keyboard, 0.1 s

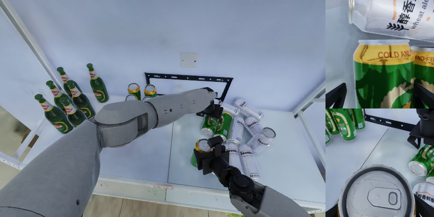R 163 599 266, -28 51 82, 95 1 32, 66. L 269 728 517, 36 92 14, 87 -27 -41, 80. Base. Head 8 52. Camera 767, 0 79 62, 100 0 0

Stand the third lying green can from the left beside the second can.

R> x41 L> d1 f1 w2
